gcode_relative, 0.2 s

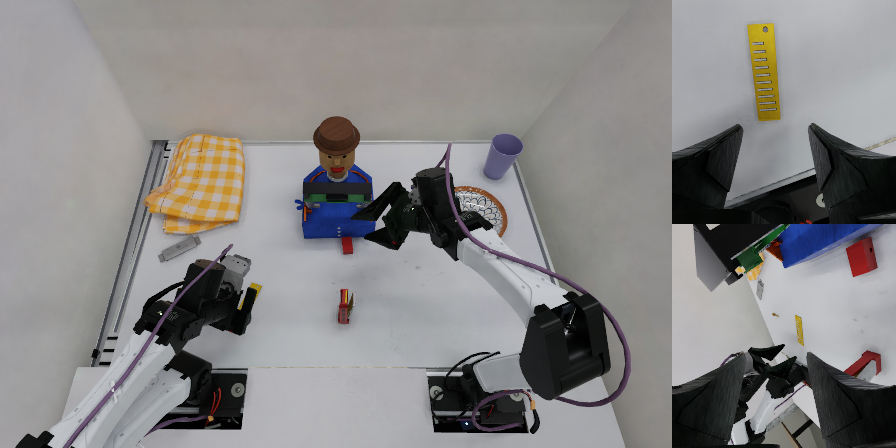R 316 -61 202, 46 70 -55, -30 -46 -83, 61. L 158 235 70, 50 -23 -83, -37 -93 3, 68. Camera -139 -17 935, 53 2 -85, 1 -100 -2

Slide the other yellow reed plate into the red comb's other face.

T1 G91 G1 X0.0 Y-0.8 Z2.4 A-0.3 B4.8 C-4.0 S61.6
T2 G91 G1 X0.6 Y-0.6 Z1.4 A-0.1 B-0.2 C-0.3 S68.2
